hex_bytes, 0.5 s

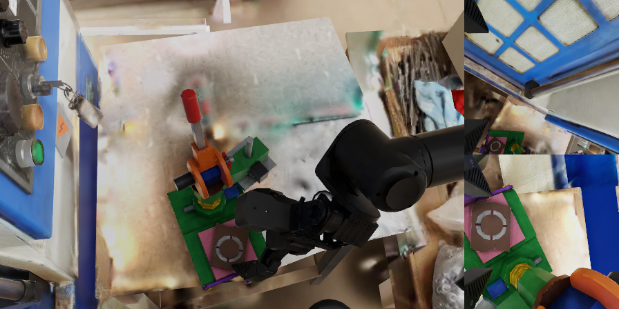R 12 972 227, -53 84 5, 10 0 99, 93. L -209 511 -73, -32 84 44, 81 0 59, 108. Camera 1039, 0 93 37, 100 0 0

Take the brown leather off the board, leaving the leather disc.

87A7C586F7D379682C22E800800800800800800000
